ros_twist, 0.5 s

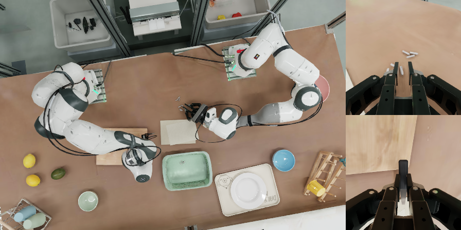R 346 -178 64, -58 5 -82, -82 2 58, 12. L 204 101 43, -64 -60 -47, -69 72 2, 19. Camera 344 -4 1380, -7 1 -100, 18 98 0

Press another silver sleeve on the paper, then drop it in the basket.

right_twist: {linear: {x: 0.000, y: 0.000, z: 0.000}, angular: {x: 0.00, y: 0.00, z: 0.00}}
right_gripper: {position: 0.000}
left_twist: {linear: {x: -0.001, y: 0.001, z: 0.000}, angular: {x: 0.00, y: 0.01, z: 0.00}}
left_gripper: {position: 0.019}
